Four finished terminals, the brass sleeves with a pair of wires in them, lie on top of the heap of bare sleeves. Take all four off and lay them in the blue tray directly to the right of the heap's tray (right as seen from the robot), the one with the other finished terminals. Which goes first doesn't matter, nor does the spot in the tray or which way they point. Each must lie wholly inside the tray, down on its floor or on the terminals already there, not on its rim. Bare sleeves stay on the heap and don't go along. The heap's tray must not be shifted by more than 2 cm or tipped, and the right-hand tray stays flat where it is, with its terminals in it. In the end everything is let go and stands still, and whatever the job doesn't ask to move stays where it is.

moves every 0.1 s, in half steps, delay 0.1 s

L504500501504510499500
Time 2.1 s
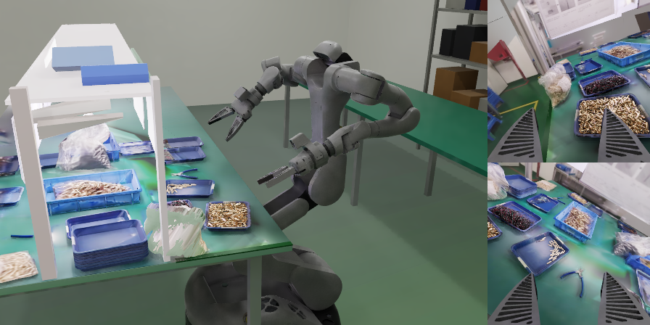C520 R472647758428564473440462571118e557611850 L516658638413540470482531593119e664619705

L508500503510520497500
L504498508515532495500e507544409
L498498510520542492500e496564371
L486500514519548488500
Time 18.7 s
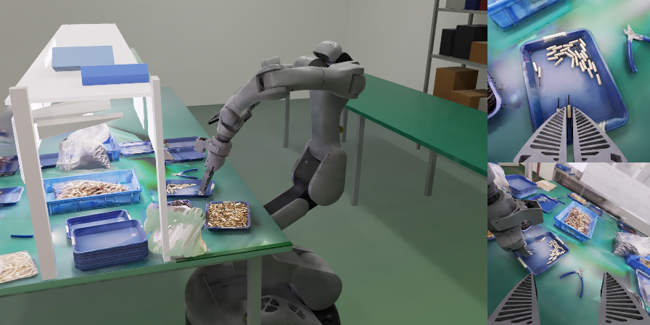C520 R472647758428564473440462571119e557611850 L458696714466593511532500595011e524562650

hold
hold
hold
hold
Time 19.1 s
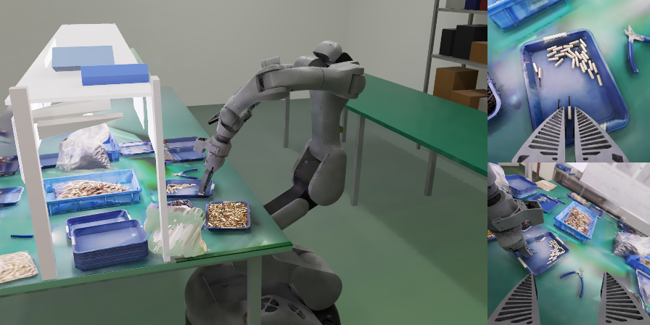C520 R472647758428564473440462571119e557611850 L457696714465593511532500595014e524561650

hold
L502484501
L503464499
L508428477500492500500
L514406454499486502500
L526432416501474504500
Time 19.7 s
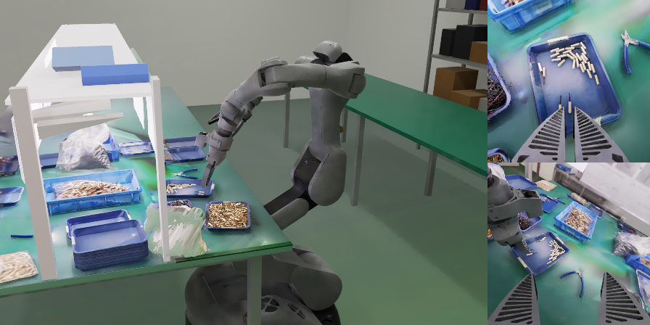C520 R472647758428564473440462571119e557611850 L460688711467594510529500596014e527557646

L538466388501464503500
L549488375500458500500
L547488377501456503500
L549492377501456503500
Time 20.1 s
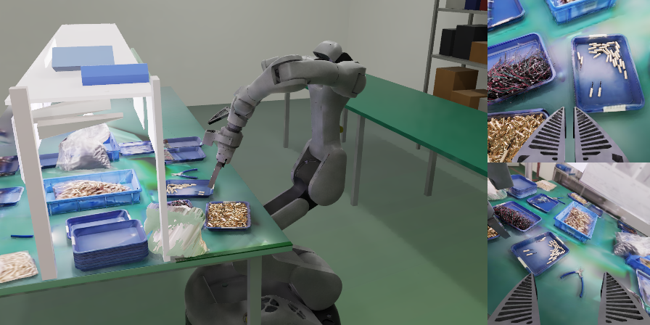C520 R472647758428564473440462571119e557611850 L471682687464593500501501600014e539551630

L551492378501458503500e567484439
L541492398501464503500e555478458
L523486423501472503500
L519492435501476503500
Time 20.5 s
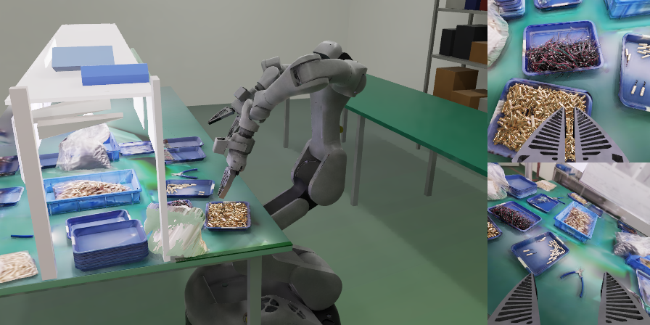C520 R472647758428564473440462571119e557611850 L480683668465594492479500598014e548550620

L523500436499478502500
L518504445499482502500e522482493
L514508454501484503500e512478502
L503500469501488504500
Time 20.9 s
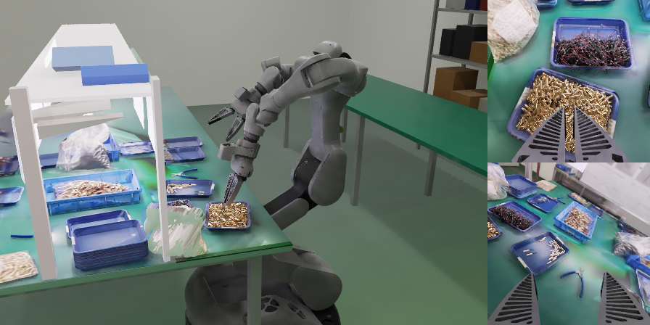C520 R472647758428564473440462571119e557611850 L485685656467594487465501594014e554549616

L502502477499492502500
L502506482499494502500e495482513
L502506484e491474520
L492494493
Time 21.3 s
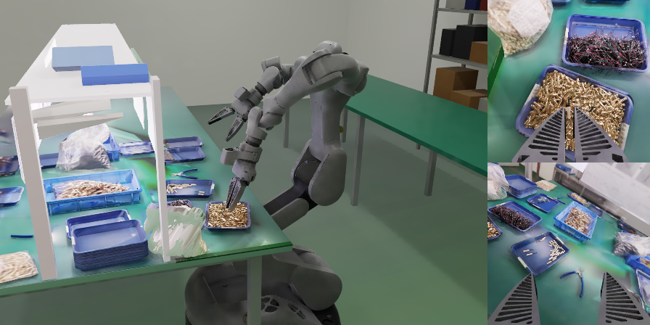C520 R472647758428564473440462571119e557611850 L487687651468593485460500592014e554546617

L492492499
L497496501
L497496501
L497496501
hold
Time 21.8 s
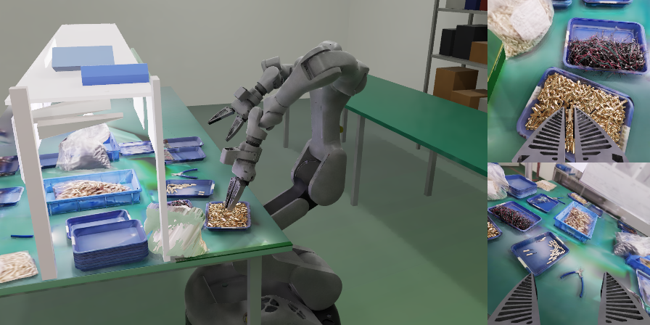C520 R472647758428564473440462571119e557611850 L487686650467593485460500592014e554545618

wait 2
L500502500
L500506500
L500508500e484486520
L500510500e480482525
L492504497
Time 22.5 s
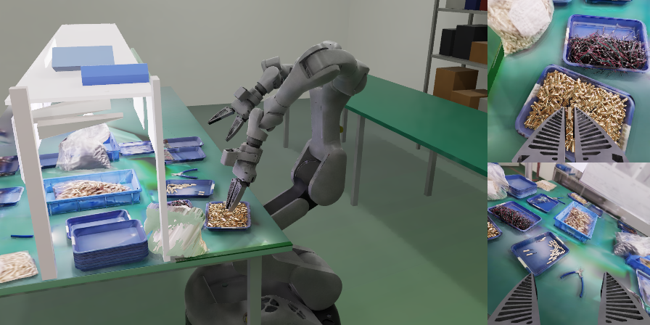C520 R472647758428564473440462571119e557611850 L487688651467593486460500592014e552544620

L494506498
L497512497
L499516497e484500514
L499514497e484496515
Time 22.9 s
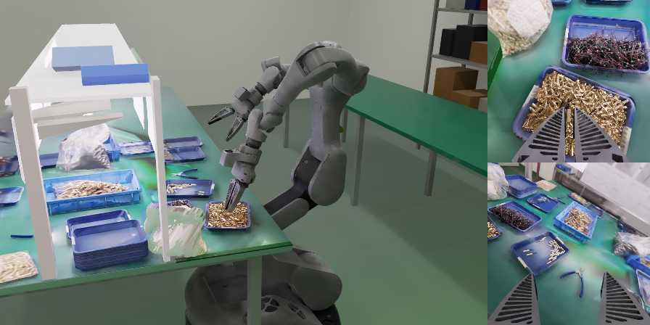C520 R472647758428564473440462571119e557611850 L487689651467593486460500592014e550543622

L499508497
L497506497
L499506497
L501504498
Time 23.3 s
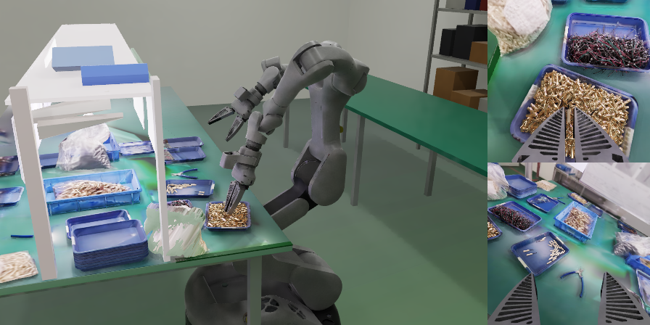C520 R472647758428564473440462571119e557611850 L486691651467593485460500592014e548543624

hold
L501502498500498500492
L501502498500498500492
hold
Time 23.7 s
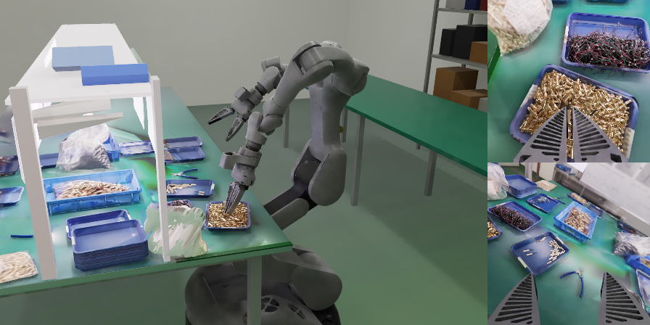C520 R472647758428564473440462571119e557611850 L486691651466593485460500591003e548543624

hold
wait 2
L500484500
L500466500
L488454515500514500500
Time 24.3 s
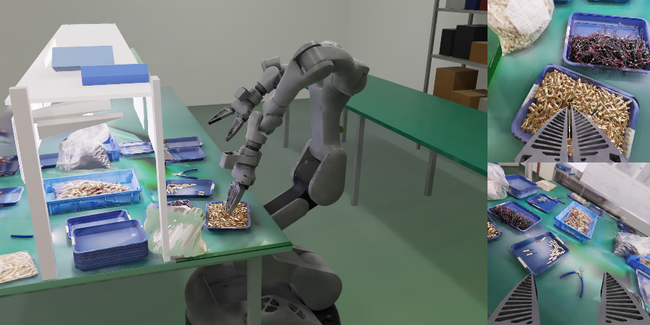C520 R472647758428564473440462571119e557611850 L487688651467593485459500591003e549541624

L480454527500526500500
L481470518499518502500
L490486505
L495496502
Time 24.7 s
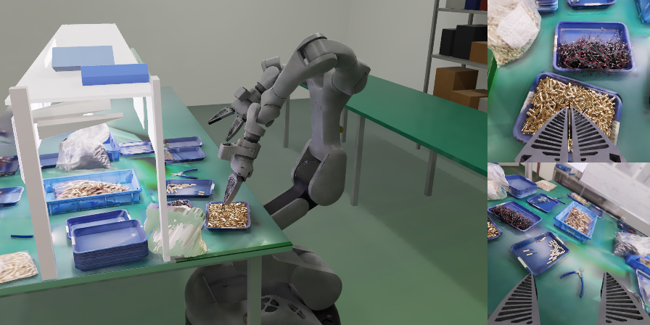C520 R472647758428564473440462571119e557611850 L485683654466593489469500595003e552537624

L497496501
L497496501
L497496501
hold
hold
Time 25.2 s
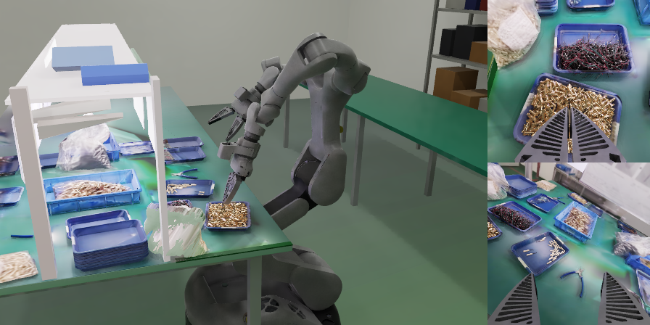C520 R472647758428564473440462571119e557611850 L484683654465593489469500595003e551536625

hold
L494496517500504500500
L487494531500508500500
L475496563501516498500
L465498591501524498500
L459504607501530498500
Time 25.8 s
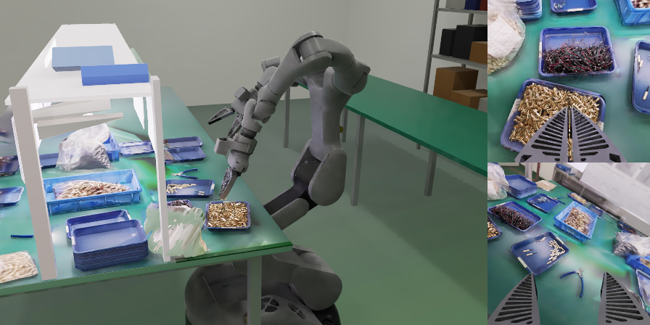C520 R472647758428564473440462571119e557611850 L478680666463593493481499598003e547536630

L460510611499532497500
L459512613499532497500e446528550
L460514615499532497500e449536547
L460518611499532497500
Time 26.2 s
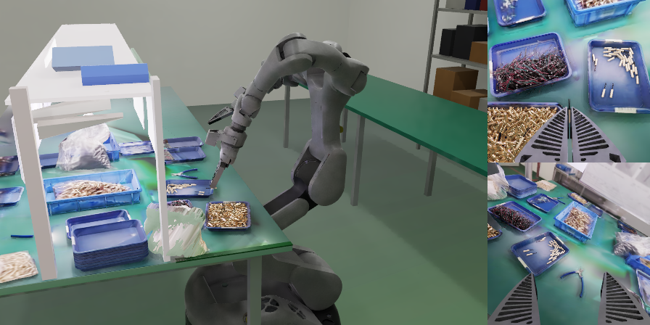C520 R472647758428564473440462571119e557611850 L468680690463593502504499600003e537539642

L459516613499532497500
L461518609498530499500
L463524602498528499500e459546560
L474544578499522497500e463558544
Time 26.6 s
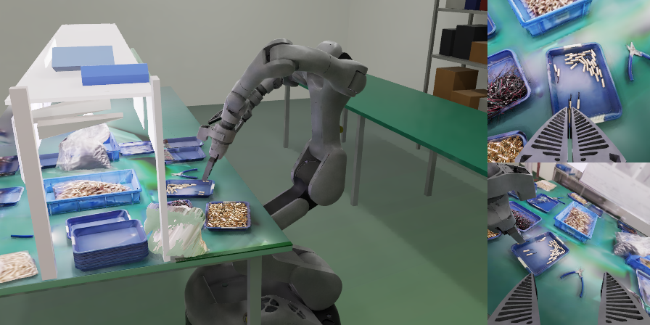C520 R472647758428564473440462571119e557611850 L460682710464593508523500597003e529544652

L485564554499512496500
L496562535501506498500
L498554523
L498540510
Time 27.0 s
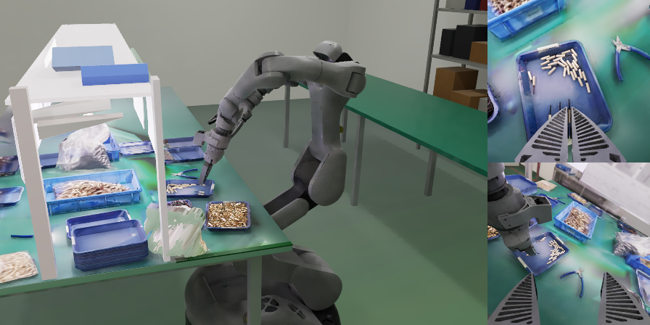C520 R472647758428564473440462571119e557611850 L456692719466593511532500595003e524554660

L497526508
L499514504500500500512
L497508501500500500512
L498504499500498500508
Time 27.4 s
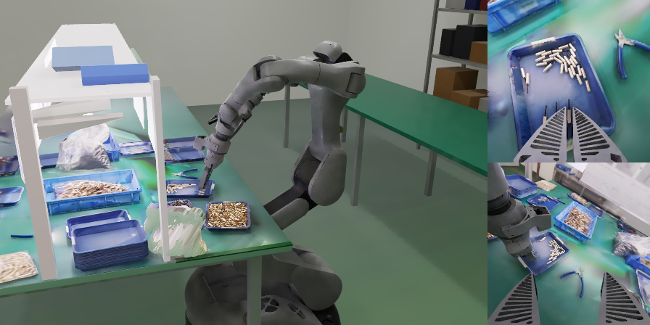C520 R472647758428564473440462571119e557611850 L456696720466593511532500595010e523557661

hold
hold
hold
hold
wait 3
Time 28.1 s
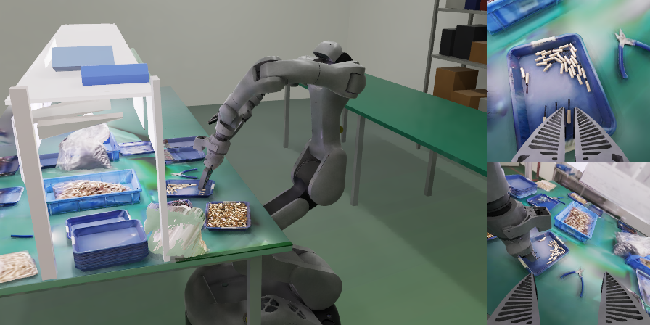C520 R472647758428564473440462571119e557611850 L456697720466593511531500595015e523557661

L500482500
L501466498
L509430480500502500500
L519406458500504500500
L531430420499506502500e545450406
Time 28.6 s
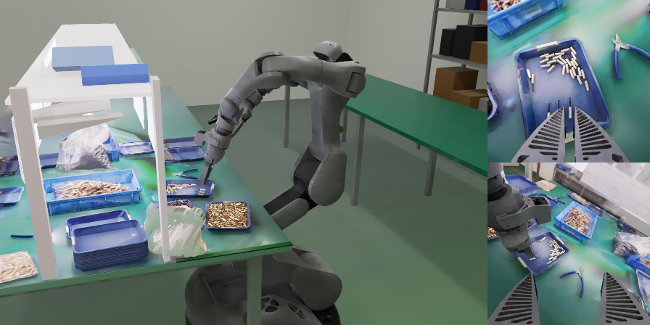C520 R472647758428564473440462571119e557611850 L459686717466593511532500595015e527551654

L545464393499508502500e553474383
L556490380501506498500
L556494382503506499500
L553492383502508501500
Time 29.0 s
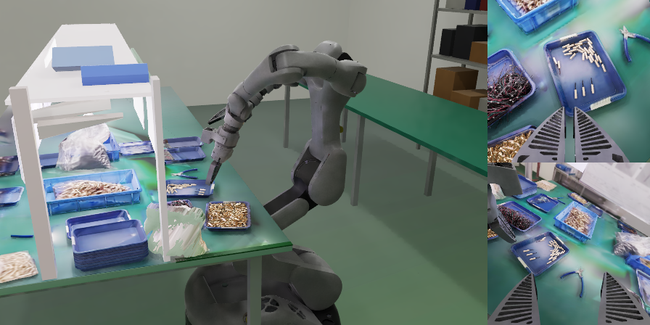C520 R472647758428564473440462571119e557611850 L469682694467593513537500593015e538546635

L555490384502508501500e591504395
L554490386502506501500e598514399
L556498386503506499500
L546508408
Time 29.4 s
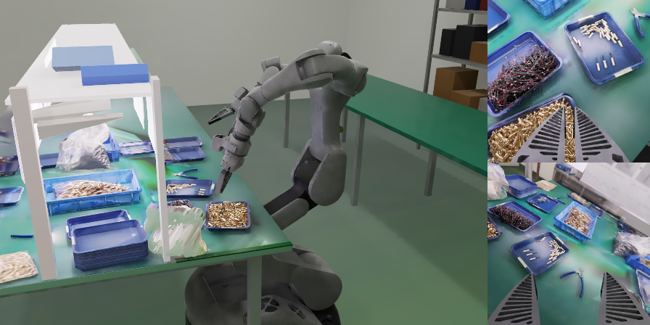C520 R472647758428564473440462571119e557611850 L479682673467593515542500591015e552546619

L535516427500502500500
L523516455
L513512475e529522479
L508506490e518516485
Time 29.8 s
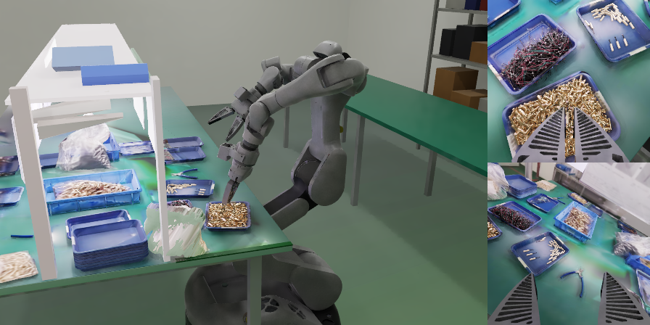C520 R472647758428564473440462571119e557611850 L484685660467593516544500590015e563549611

L511506498
L506502500
L504500499
hold
hold
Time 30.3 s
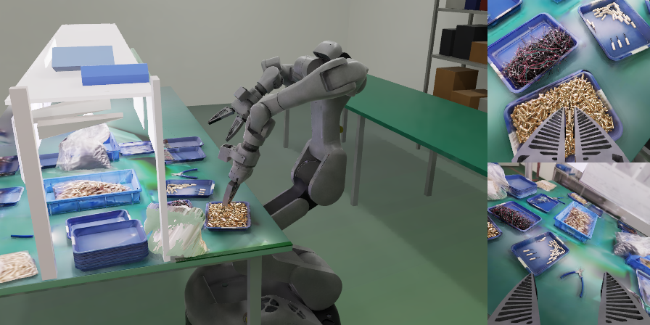C520 R472647758428564473440462571119e557611850 L485686659467593516544500590015e565551609

hold
hold
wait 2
L498510499
L497518501
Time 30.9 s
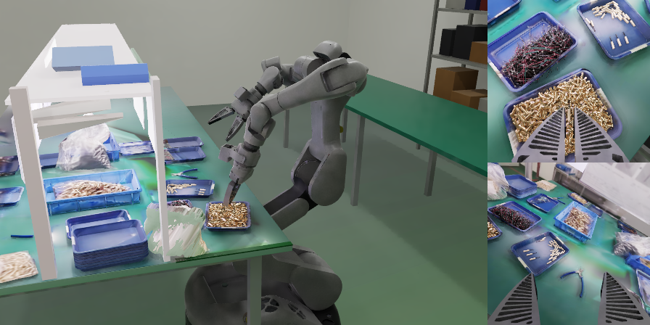C520 R472647758428564473440462571119e557611850 L485686659468593516544500590015e565551609

L497522501
L497520501
L497514501
L497510501
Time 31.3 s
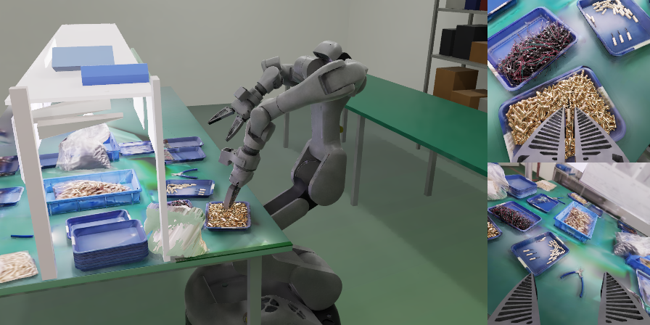C520 R472647758428564473440462571119e557611850 L486690659468593516544500590015e564553609

L496508499
L496506499
L496502501
L497502501
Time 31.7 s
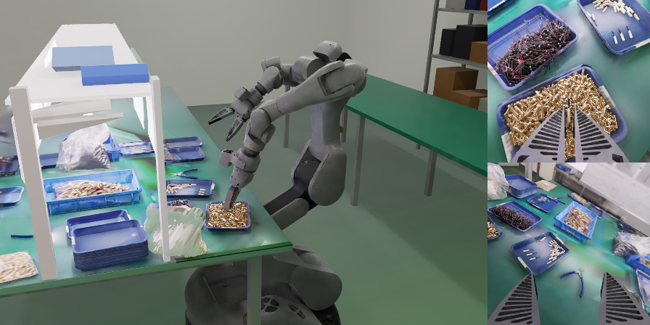C520 R472647758428564473440462571119e557611850 L486691659468593516544500590015e563553609

L496502501502500501492
L496502501502500501492
L497500497
hold
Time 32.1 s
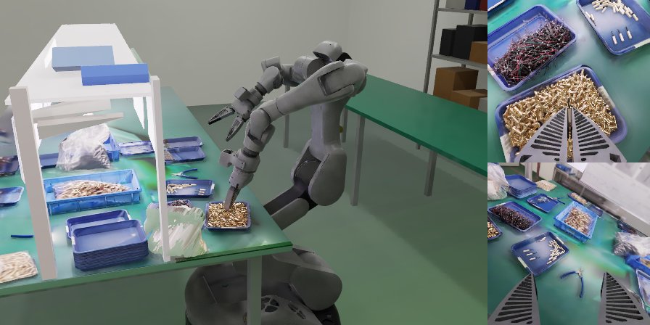C520 R472647758428564473440462571119e557611850 L485691660468593517545499589005e563553609

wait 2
L498482499
L497464501
L489456513
L479454524
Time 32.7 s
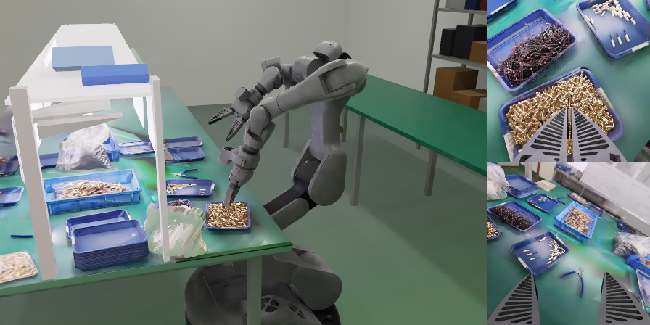C520 R472647758428564473440462571119e557611850 L485686661468593517544499590005e564551609

L486474516
L495492502e500502500
Le504506495
L505502498
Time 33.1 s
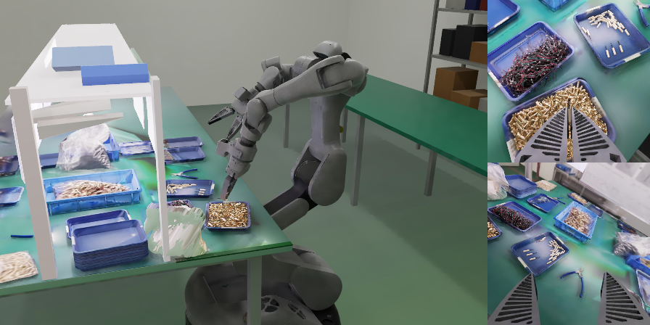C520 R472647758428564473440462571119e557611850 L482682663467593517544499590005e563549611

L503500497
hold
hold
hold
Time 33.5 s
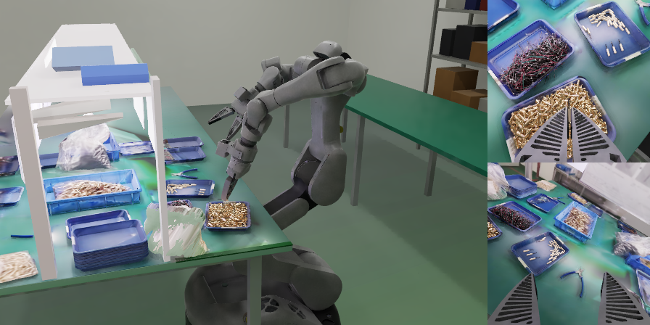C520 R472647758428564473440462571119e557611850 L483683663468593517544499590005e563550611

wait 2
L489496513
L478492526
L454494558
L432494582
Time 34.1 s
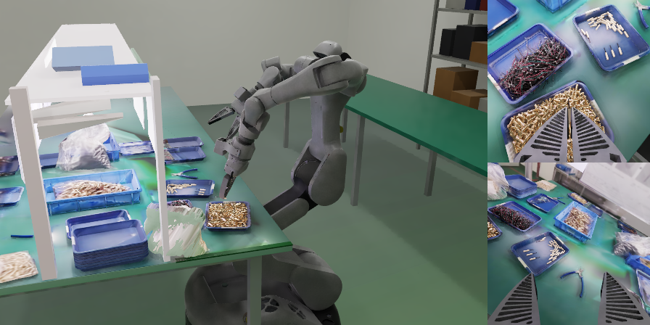C520 R472647758428564473440462571119e557611850 L478681668468593516544499590005e557549615

L421504595
L420510599e406524572
L420512603e413534577
L429522602
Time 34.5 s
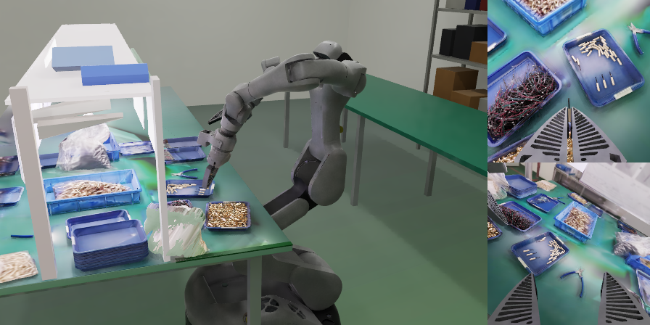C520 R472647758428564473440462571119e557611850 L460680687466593517544500590005e540550629

L432524599
L434524595
L451542576e450552573
L468560559e462562557
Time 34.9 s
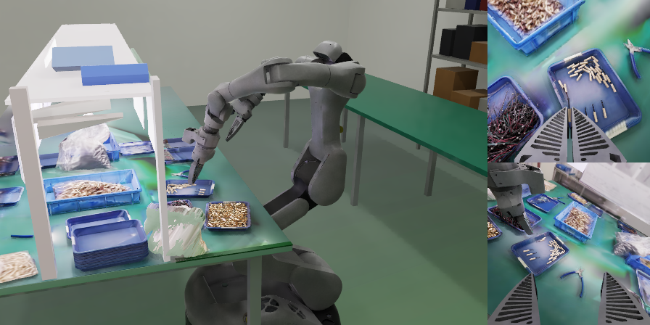C520 R472647758428564473440462571119e557611850 L445683704466593517544500590005e528557645

L488568532
L496560524
L497542514
L498526510
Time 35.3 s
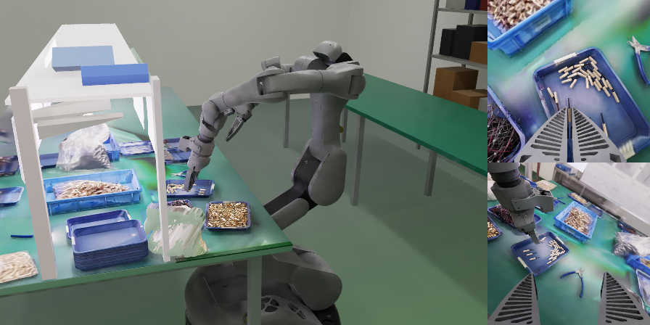C520 R472647758428564473440462571119e557611850 L443695708468593516544500590005e523565651

L500514506500500500510
L501510504500500500510
L499506504500500500506
hold
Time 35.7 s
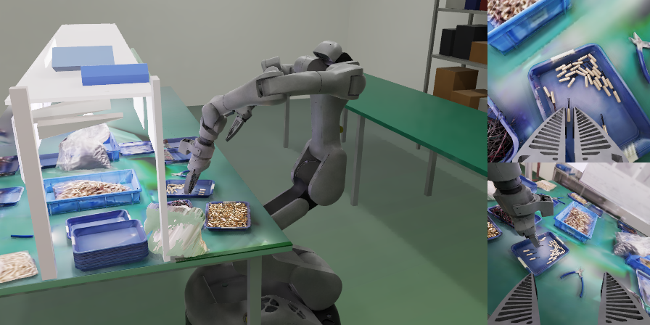C520 R472647758428564473440462571119e557611850 L443696709468593516544500590013e523567652

hold
hold
hold
hold
hold
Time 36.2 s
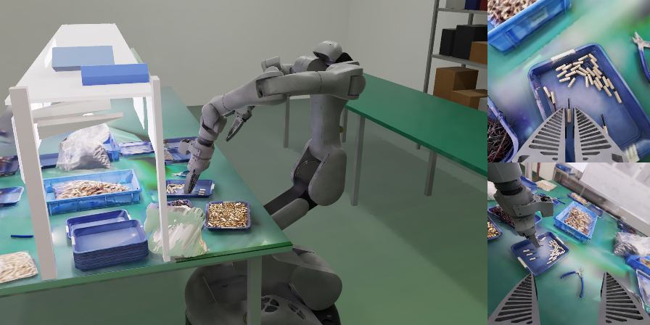C520 R472647758428564473440462571119e557611850 L443697709468593516544500590013e523566652

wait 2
L500484500
L500468500
L508434495
L515410488
L516410485499500502527
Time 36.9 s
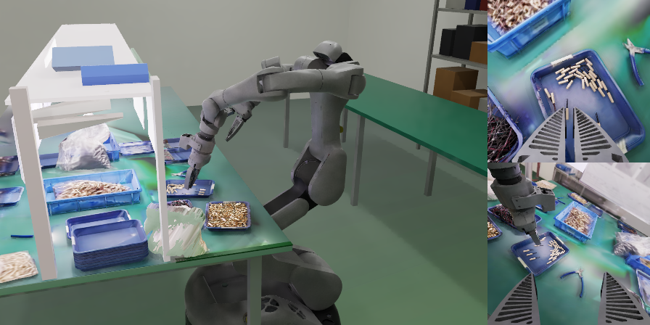C520 R472647758428564473440462571119e557611850 L444689709468593517544499590013e524562650

L516422485499500502527e525464460
L513446488500500500515e517480470
L513472488
L508486495
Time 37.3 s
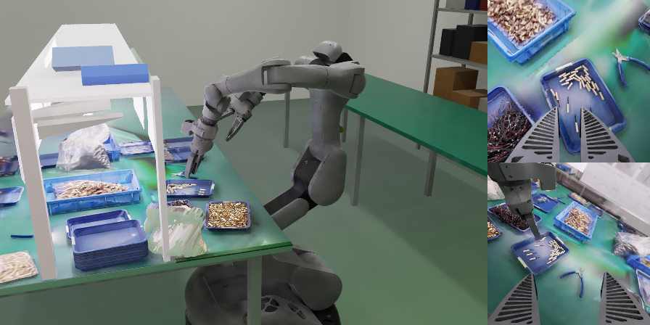C520 R472647758428564473440462571119e557611850 L447675707468593517544499590039e528555645

L503490499
L503496499
L503496499
L503496499
L503496499
hold
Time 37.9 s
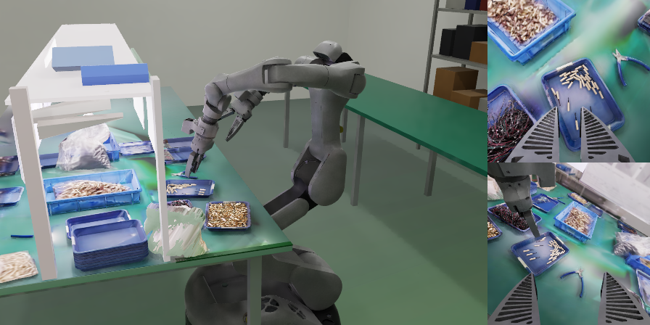C520 R472647758428564473440462571119e557611850 L447674707468593517544499590039e528554644

hold
hold
hold
hold
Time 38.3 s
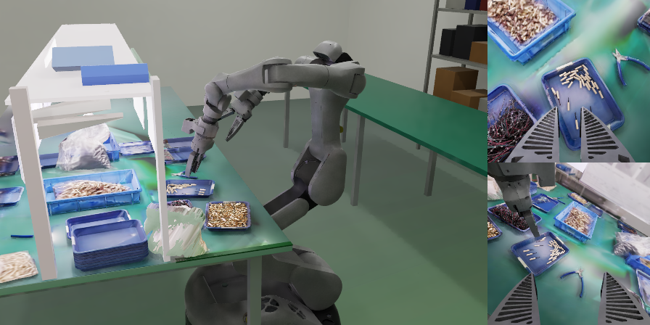C520 R472647758428564473440462571119e557611850 L447674707468593517544500590039e528554644

hold
hold
hold
hold
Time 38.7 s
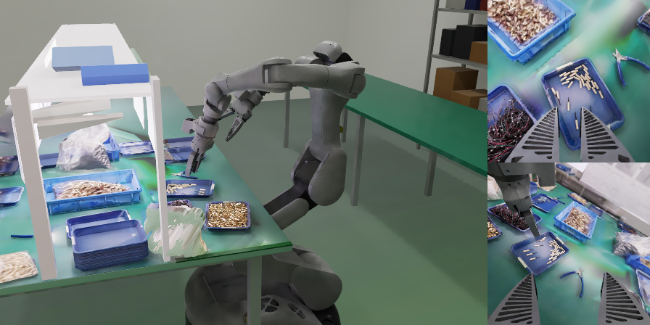C520 R472647758428564473440462571119e557611850 L448674707468593517544499590039e528554644

hold
hold
hold
hold
